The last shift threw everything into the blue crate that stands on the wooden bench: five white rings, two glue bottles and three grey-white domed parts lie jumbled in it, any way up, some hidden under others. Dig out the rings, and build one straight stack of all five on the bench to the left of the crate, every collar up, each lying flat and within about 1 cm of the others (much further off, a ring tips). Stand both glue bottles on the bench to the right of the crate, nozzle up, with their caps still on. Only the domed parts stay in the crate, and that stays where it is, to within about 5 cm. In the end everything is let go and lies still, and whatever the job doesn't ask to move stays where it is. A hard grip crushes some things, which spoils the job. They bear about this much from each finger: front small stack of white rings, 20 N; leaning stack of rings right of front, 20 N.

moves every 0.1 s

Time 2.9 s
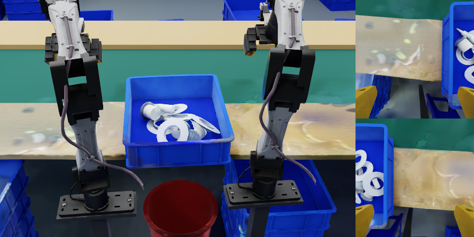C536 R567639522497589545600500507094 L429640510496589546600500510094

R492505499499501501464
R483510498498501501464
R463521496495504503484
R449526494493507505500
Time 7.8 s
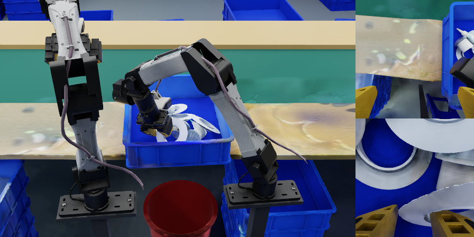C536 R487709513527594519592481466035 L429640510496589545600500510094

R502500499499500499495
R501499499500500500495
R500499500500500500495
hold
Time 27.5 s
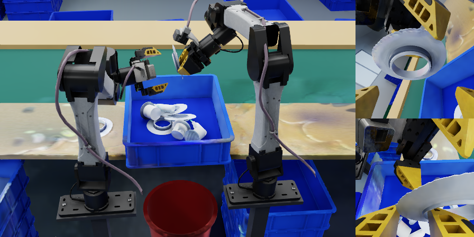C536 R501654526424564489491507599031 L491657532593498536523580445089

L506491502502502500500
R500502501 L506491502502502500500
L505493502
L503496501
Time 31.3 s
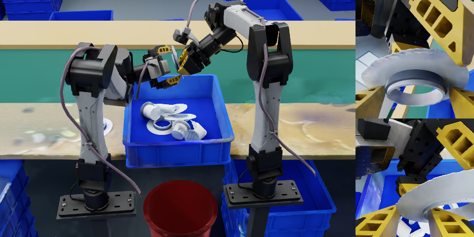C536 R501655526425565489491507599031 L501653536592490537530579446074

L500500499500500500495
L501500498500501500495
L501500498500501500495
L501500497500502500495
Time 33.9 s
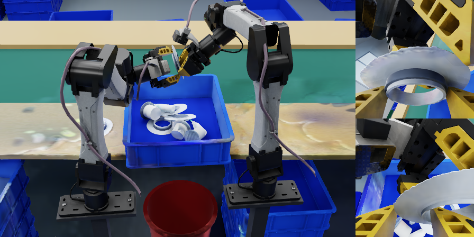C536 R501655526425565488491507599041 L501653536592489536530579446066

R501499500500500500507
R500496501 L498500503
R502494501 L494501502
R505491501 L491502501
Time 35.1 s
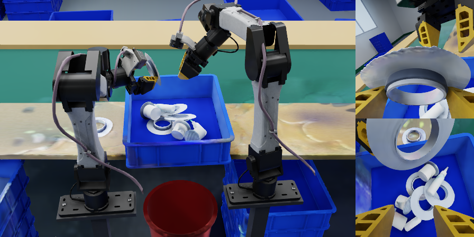C536 R502663532439579500512509599045 L480660534584511553548530418066

R496545519488539469500 L464510499463482493500
R498548522489541468500 L464506502465480493500
R499547526492540469500 L465499506468479494500
R498541530497538471500 L465498506468477494500
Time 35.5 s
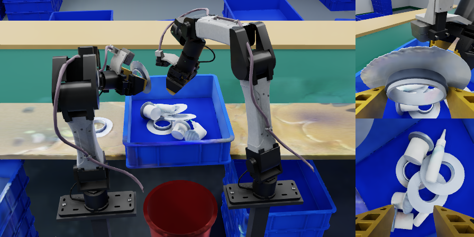C536 R498681534470595503546512588045 L470665532575531559564486425066

R500529526500530478500 L464500506467476494500
R501520521502523485500 L464501506467475495500
R503505517504515492500 L463503506467474495500
R501495514505509497500 L463506506466473495500
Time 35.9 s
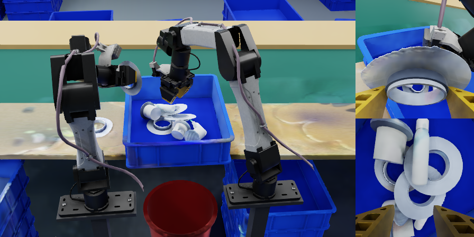C536 R498690537488599504563504577045 L462666532565548559576458450066

R499491512505505499500 L463514506464471495500
R498491510504503500500 L463518506463470495500
R497492509504502500500 L463520505462469496500
R497493508504502500500 L463521504462468497500
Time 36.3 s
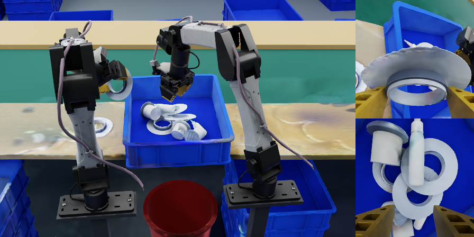C536 R498689539489599507566502575045 L452671532552570549580440501066

R498495506503501500500 L464524504462468498500
R499497504 L464526503462467498500
R499498503 L465530502462466500500
R499499502 L466533500462466501500
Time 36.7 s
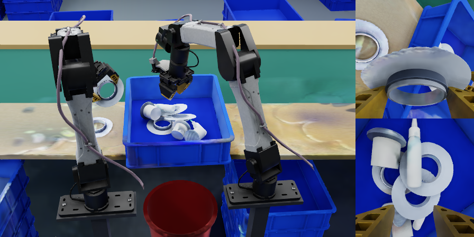C536 R498687540489599509567501575045 L443678533543585530569447549066

L469537499462466502500
L470541498462466503500
L474547497463467504500
L477550497464469506500
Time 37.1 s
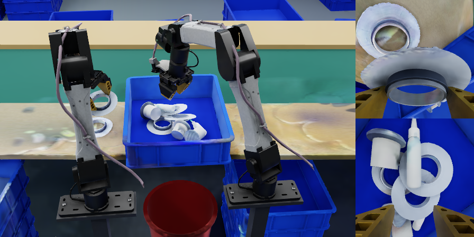C536 R498688540489599509567500575045 L437691533537593507548475584066

L482543495471475505500
L487535495479481505500
L491519495488489504500
L493509495493494503500
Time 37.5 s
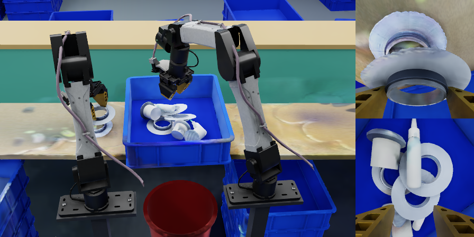C536 R498687540489599509567500575045 L434701533535594495532493594066

L494505495495497502500
L495505495496498502500
L495506495496499502500
L495506494496499501500
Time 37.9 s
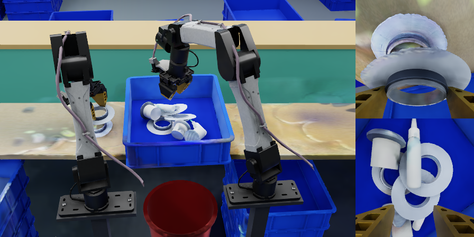C536 R498687540489599509567500575045 L433701533534594494530495595066

L496505495497500501500
L497503497
L497502498
L498501498
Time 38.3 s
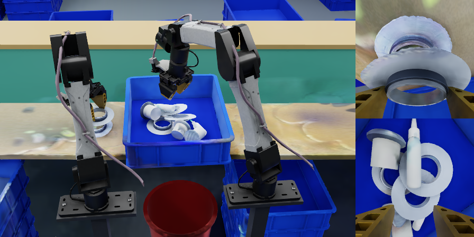C536 R498687540489599509567500575045 L433702532533594492531497595066

L499501498
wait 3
R500505500 L500504498
R499509501 L499508498
R498518502 L498513497
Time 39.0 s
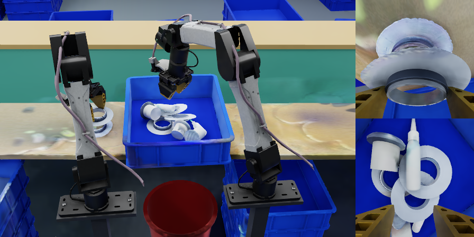C536 R497687541488599510567500575045 L432702532533594492530497595066

R498527500499500500500 L498517496
R500534497 L499518496
R502537493496500498500 L500517496
R503534493496500498500 L501513497
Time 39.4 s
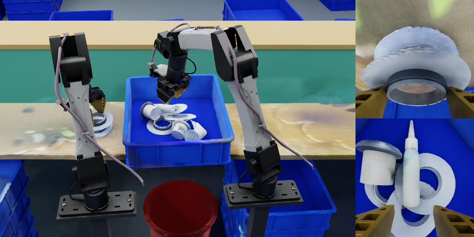C536 R495695544486598513567499575045 L432706532533594492529498596066

R503530493496500498500 L501511497
R504525493496500498495 L501508497
R504522493496500498495 L501506497
R504518492497500498500 L501505497
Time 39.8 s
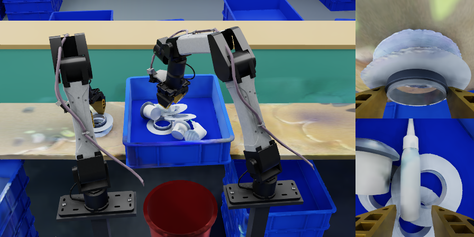C536 R494700544487598512567500575040 L432708531533594492529498596066

R504516492497500498500 L501505497
R505514491497500498500 L500505497
R505512492497501498500 L500504498
R505512492497501498495 L500502499
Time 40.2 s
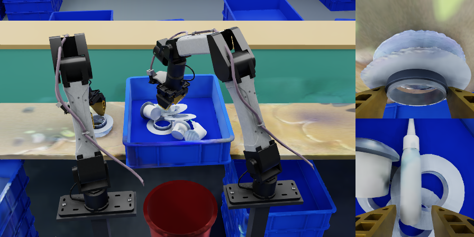C536 R494701544487598512566500575039 L432709531533594491530498595066

R505511492497501498495
R505511492497501498495
R504509493497501499495
R502505496498500499495
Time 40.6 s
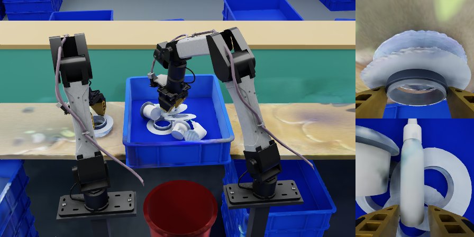C536 R495703542488599510567500574032 L432709531533594491530498595066

R501502498499500500495
R501501499500500500495
R501500500500500500495
R501499500500500500495
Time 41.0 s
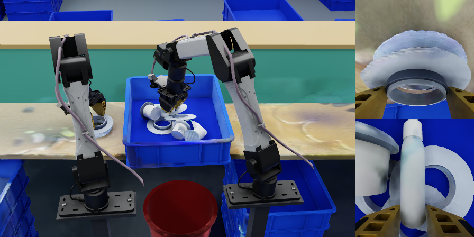C536 R495704542489599510567500574027 L432709531533594491530498595066

R500499500500500500495
R500499500500500500495
R500499500500500500508
hold
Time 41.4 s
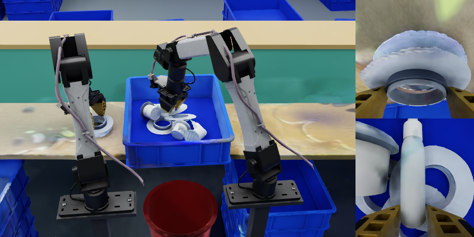C536 R496704542489599510567500574026 L432709531533594491530498595066

hold
hold
R500495500 L500500500500500500524
R500491500 L500500500500500500524
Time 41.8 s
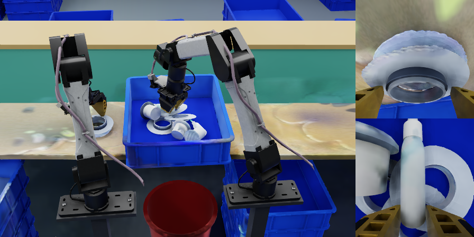C536 R496704542489599510567500574026 L432709531533594491530498595083

R500481501 L500499501500500500512
R500470501501501501500
R497446505505505503500 L499496501
R495423509509509505500 L499493501
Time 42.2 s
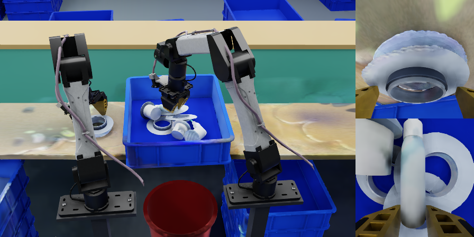C536 R498699538493600503569502573026 L432709531533594491530498595089

R491402512513513507500 L496482503
R490390511517516508500 L495470504
R487391500519520509500 L493452508503500501500
R486398488518522509500 L492438511505500502500
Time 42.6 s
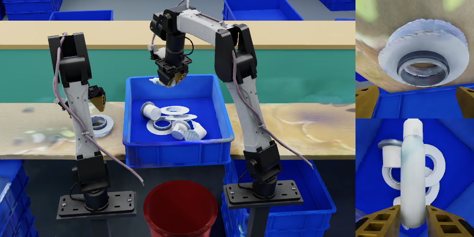C536 R496676539492599511577499564026 L431703529535593487530502595089

R485420477516522508500 L494443511506501502500
R485437473515521508500 L495452511508501502500
R488465471513520507500 L497467508507501502500
R489484471512520507500 L498476506506500502500
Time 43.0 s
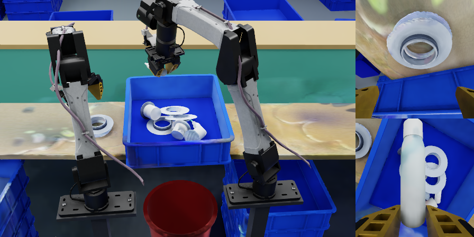C536 R488660527490597524588497548026 L430692531535593487530502595089

R493511470511522506500 L498480505506500502500
R494531471511525505500 L498481504505500502500
R497547475511527504500 L498481504505500502500
R500554479511528505500 L498481505506500502500
